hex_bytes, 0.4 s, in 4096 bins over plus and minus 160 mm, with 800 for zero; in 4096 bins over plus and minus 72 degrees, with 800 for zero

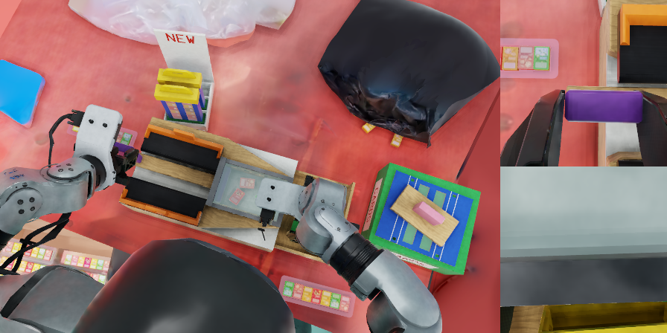R 91 747 99, -10 100 2, 33 1 94, 73. L -208 658 194, 18 82 54, 96 -1 -29, 34. Camera 788, 0 97 25, 100 0 0

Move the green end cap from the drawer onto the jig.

8767FA5447FA7FC72D39E800800800800800800AEE
